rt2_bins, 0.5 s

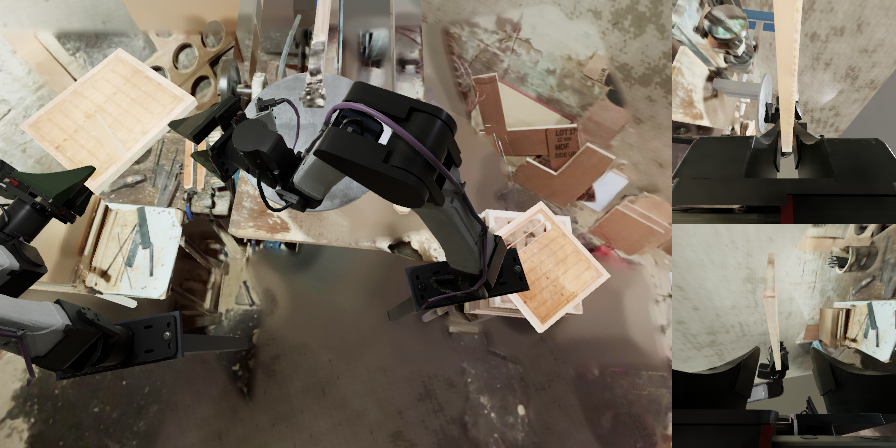R 328 139 85, 71 68 -18, -18 -7 -98, 81. L 282 305 103, 77 -63 -8, 12 2 99, 15. Camera -64 -56 702, 29 -6 -96, -18 -98 0

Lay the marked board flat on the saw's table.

0 152 149 133 138 118 125 21 128 128 128 128 127 128 255
